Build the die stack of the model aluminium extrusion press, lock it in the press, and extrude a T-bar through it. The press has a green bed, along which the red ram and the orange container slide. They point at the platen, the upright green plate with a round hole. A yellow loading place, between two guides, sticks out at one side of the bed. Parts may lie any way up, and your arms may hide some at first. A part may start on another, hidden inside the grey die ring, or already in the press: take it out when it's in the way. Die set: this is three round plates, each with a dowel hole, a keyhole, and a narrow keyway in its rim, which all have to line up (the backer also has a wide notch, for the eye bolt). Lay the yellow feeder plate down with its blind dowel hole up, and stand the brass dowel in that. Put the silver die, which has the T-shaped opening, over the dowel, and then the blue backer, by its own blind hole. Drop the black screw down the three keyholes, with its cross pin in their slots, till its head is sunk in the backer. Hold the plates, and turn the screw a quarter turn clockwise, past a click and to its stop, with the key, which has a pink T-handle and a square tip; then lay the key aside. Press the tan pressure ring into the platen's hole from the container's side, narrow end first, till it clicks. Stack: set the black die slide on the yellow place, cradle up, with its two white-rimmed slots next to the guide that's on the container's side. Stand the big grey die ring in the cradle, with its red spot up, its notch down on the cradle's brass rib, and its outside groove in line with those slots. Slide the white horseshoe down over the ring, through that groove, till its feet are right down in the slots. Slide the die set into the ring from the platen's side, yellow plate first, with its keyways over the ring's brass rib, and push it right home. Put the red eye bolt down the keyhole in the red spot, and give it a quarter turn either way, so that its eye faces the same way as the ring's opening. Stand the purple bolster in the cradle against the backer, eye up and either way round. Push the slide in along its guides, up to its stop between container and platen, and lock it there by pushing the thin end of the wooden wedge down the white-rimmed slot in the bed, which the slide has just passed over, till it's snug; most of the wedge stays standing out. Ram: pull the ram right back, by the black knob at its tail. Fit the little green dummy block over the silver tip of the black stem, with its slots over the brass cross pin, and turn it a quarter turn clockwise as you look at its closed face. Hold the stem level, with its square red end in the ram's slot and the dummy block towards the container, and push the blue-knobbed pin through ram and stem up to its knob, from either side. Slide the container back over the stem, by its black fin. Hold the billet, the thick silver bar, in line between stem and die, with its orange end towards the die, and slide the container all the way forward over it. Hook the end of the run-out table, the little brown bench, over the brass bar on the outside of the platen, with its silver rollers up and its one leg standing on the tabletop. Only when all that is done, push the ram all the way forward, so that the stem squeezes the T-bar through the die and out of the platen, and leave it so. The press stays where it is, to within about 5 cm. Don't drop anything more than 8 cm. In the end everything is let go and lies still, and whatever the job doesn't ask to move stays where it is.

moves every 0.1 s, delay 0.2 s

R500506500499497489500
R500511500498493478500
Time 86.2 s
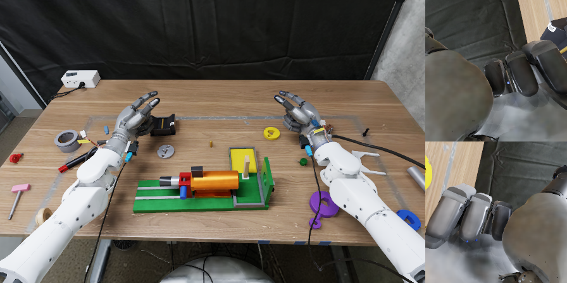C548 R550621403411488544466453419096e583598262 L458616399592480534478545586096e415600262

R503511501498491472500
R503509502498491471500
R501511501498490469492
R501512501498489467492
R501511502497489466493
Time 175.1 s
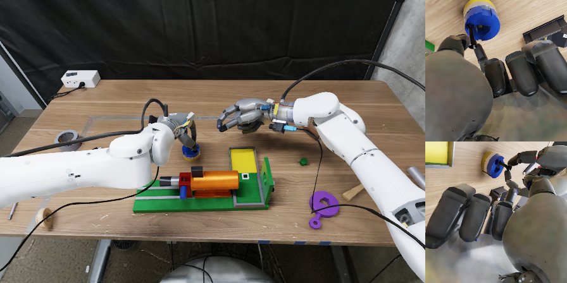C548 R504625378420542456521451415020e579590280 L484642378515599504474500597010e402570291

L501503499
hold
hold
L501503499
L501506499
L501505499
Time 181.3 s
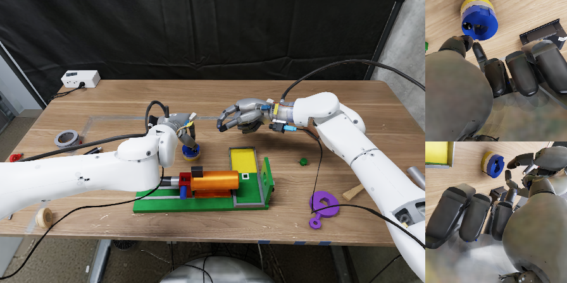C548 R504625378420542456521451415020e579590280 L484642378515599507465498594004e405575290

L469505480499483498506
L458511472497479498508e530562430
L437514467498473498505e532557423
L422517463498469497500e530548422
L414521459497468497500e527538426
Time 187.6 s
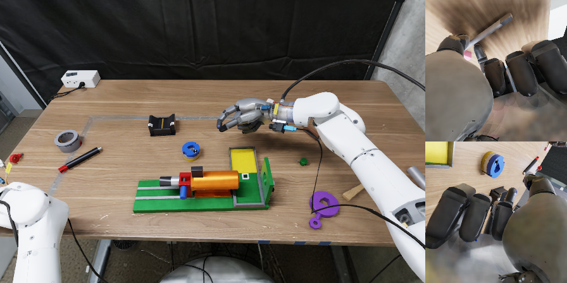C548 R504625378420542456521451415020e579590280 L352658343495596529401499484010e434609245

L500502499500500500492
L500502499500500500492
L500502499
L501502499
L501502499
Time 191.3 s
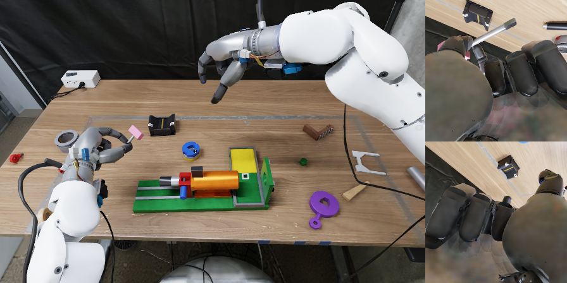C548 R499584368479598506533512407058e597575283 L445616359548569554424501565004e443605212

L551476512509513499499e489504514
L546477511509512499499e488505516
L544478510508512499499
L540480510508511499499
L538480510508510500499
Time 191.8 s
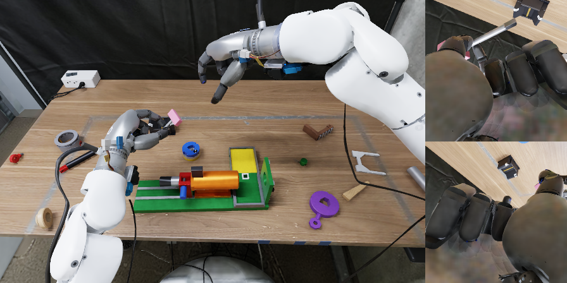C548 R499584368479598505533512407058e597575283 L471607363563560550441495580004e440606216

L535482509507509500499
L534482509507509499499
L520487506504505500499
L506493503
L500495501
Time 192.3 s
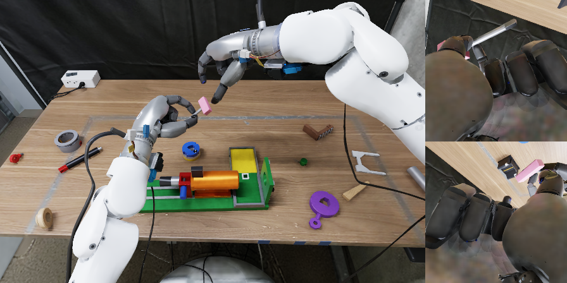C548 R499584368479598505533512407059e597575283 L488600367572553545454488588004e439608224

L500494501
L500494501
L499494501
L499496501
L500498501
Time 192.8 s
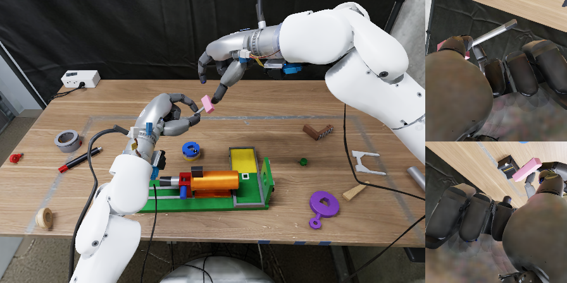C548 R499584368479598505533512407059e597575283 L489599367572553545455487588004e439608225

L500498500
hold
hold
hold
hold
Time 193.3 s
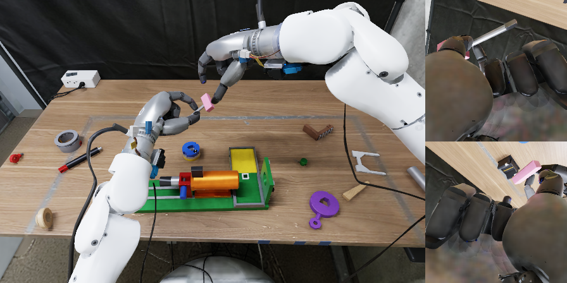C548 R499584368479598505533512407059e597576283 L489598367572553545455486588003e439608225

R499506499500501501500
R498513499501502502500
R497517498
R497517496499501501500
R498510498
R498508499
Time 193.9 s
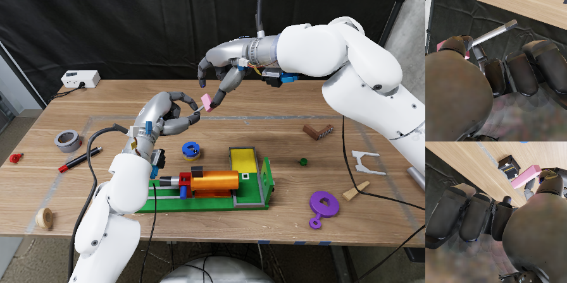C548 R498588368477597507531514406059e597578281 L489598367572553545455486588003e439608225

R498507500
R498508499
R497508499
R497508500
R497506500
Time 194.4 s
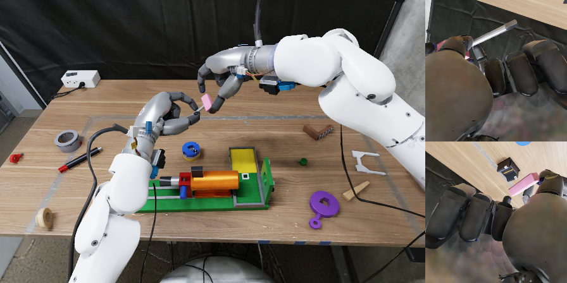C548 R498592368477597507531514406059e597579280 L489598367572553545455486588003e439608225

R497503499500500501474
R497501499500500501474
R498500499500500500492
R498499499500500500494
R498499499500500500494
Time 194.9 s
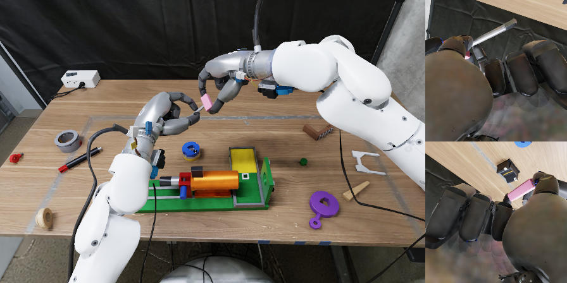C548 R497594368477597507531514406044e596580279 L489599367572553545455486588003e439608225

R498499499500500501494
R498499499500500501504
hold
hold
hold
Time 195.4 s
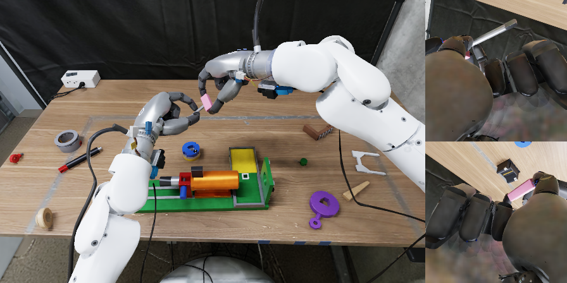C548 R497594368477597507530514406044e596580279 L489598367572553545455486588003e439608225

L500500500500500500522
L500500500500500500522
L500500500500500500513
R502501501
R502501501
R502501501
R502501501
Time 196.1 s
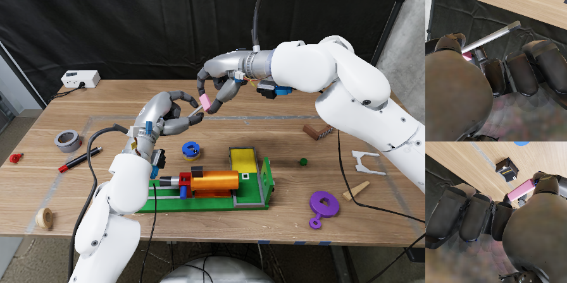C548 R496593368476597507531514406044e596580279 L489598367572553545455486588020e439608225

R502501501 L495497498
L490494494
L482489489
L477486486
L484490491
L494498496
L500502499
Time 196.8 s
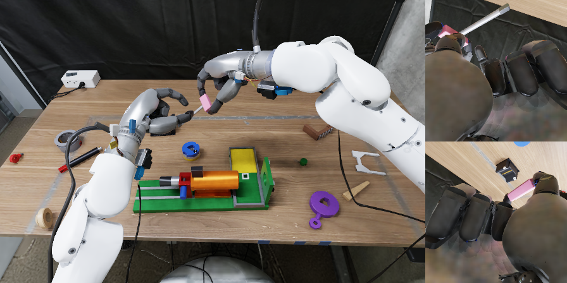C548 R497594368476597507530514406044e596580279 L483593363572553545455486588020e436607222

hold
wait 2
R496506503505491495500 L486512502499504503505
R493511506510483490500 L472523504498508505505
R493515508513479487500 L460536510496511510514
R492515510514477486500 L460541513495513512512
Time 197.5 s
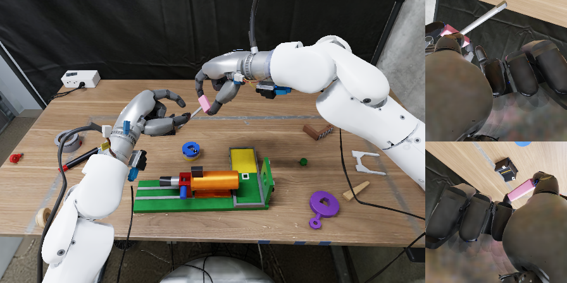C548 R495595368480597510539517410044e596578280 L480596363573554541459487590023e432607223

R491516511514476485500 L464545518495514513517
R490515512515475485500 L471547521495515513513
R487513511516474486500 L481549525495516514517
R486513510515473486500 L488549527495517514513
R486513509515474485500 L500545528495517512518
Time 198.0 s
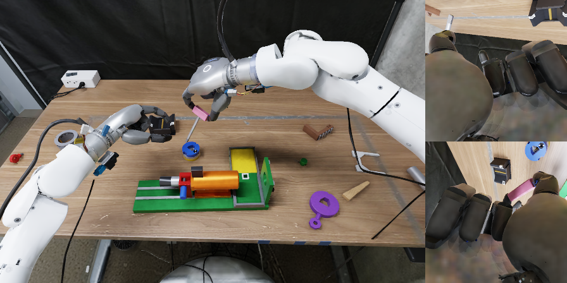C548 R492605372497595530577521440044e593569291 L466618369568571517487490599049e414603238

R485511510515474486500 L507540529495515511513
R484510508514476487500 L516532526496513509508
R486509507512478488500 L520525524497511508500
R486509504510481490500 L514511516499506504500
R488509504508485492500 L507498508
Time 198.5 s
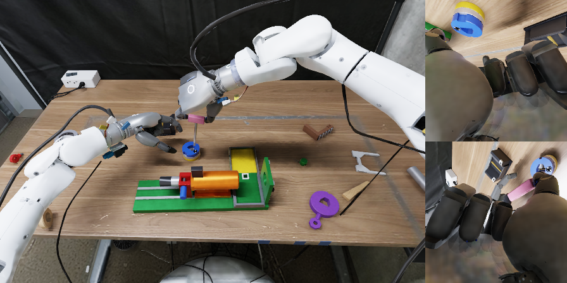C548 R487613377501585553598508484044e583559303 L468641379554584493515499599071e409596266

R491513501505491496500 L502497502
R494517499502496498500
R496512498
R496505497
R495500499
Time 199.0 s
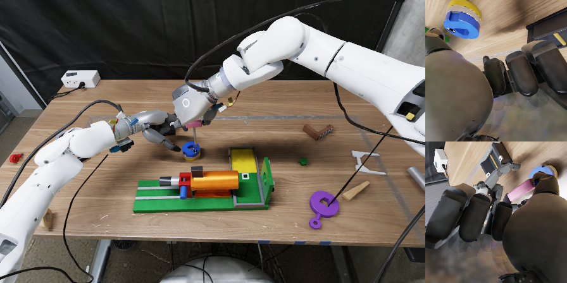C548 R485620379499579561600499502044e578555307 L471642382552585491518499598071e411593273

R496499499
R496499499
R497499499
R498499500
R499500500
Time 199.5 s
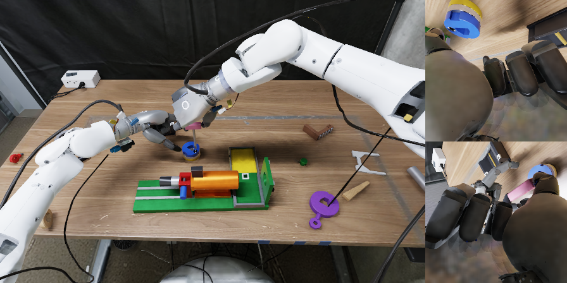C548 R484621378499579561600499502044e577555307 L471642382552585491518499598071e412593273

hold
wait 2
R500501501
R499502501499498500500
R499503502
R500502503499498499500
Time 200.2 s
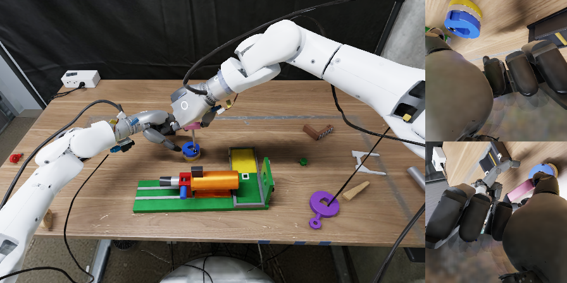C548 R484621378499579561600499503044e577555307 L471642382552585491518499598071e412594273

R501501502
hold
hold
hold
R500504500
